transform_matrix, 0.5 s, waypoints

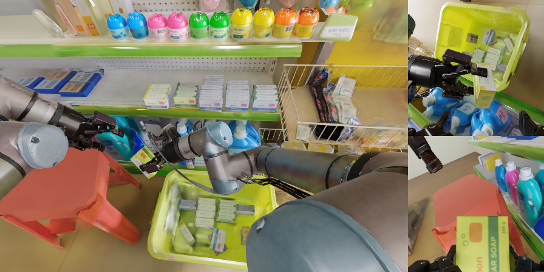R 411 241 535, -3 85 -53, 92 -19 -35, 65. L 403 315 656, 24 -47 -85, -22 82 -52, 88. Camera 74 -20 1093, 64 10 -76, 10 -99 -5
right matrix: 0.400 0.916 -0.028 0.411 0.494 -0.190 0.849 0.241 0.772 -0.353 -0.528 0.535; gripper: 0.065
left matrix: -0.946 -0.222 0.238 0.403 -0.313 0.823 -0.474 0.315 -0.091 -0.523 -0.848 0.656; gripper: 0.088

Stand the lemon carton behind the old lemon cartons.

right matrix: 0.197 0.959 -0.204 0.412 0.427 0.104 0.898 0.280 0.883 -0.264 -0.389 0.597; gripper: 0.025
left matrix: -0.945 -0.224 0.237 0.403 -0.314 0.823 -0.473 0.315 -0.089 -0.522 -0.848 0.656
